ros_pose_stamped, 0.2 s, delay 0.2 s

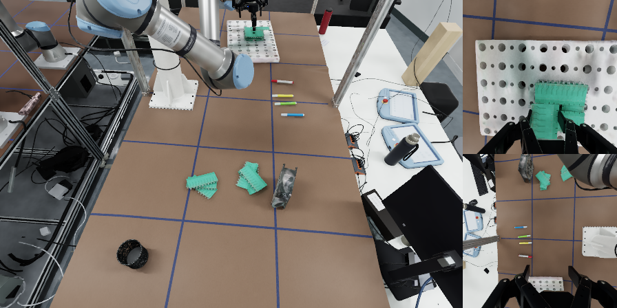R 432 -34 500, 12 5 -99, -99 1 -12, 87. L 472 624 121, 11 -6 -99, -10 99 -7, 60. Camera 419 -1140 1004, -3 57 -82, 100 7 1
right_pose: {position: {x: 0.4324, y: -0.0340, z: 0.5000}, orientation: {x: -0.703, y: 0.708, z: -0.025, w: 0.060}}
right_gripper: {position: 0.0872}
left_pose: {position: {x: 0.4717, y: 0.6238, z: 0.1210}, orientation: {x: -0.054, y: 0.996, z: -0.033, w: 0.055}}
left_gripper: {position: 0.0596}

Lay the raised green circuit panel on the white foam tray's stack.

right_pose: {position: {x: 0.4350, y: -0.0372, z: 0.4883}, orientation: {x: -0.697, y: 0.714, z: -0.025, w: 0.059}}
right_gripper: {position: 0.0874}
left_pose: {position: {x: 0.4716, y: 0.6259, z: 0.1210}, orientation: {x: -0.056, y: 0.996, z: -0.034, w: 0.055}}
left_gripper: {position: 0.0264}
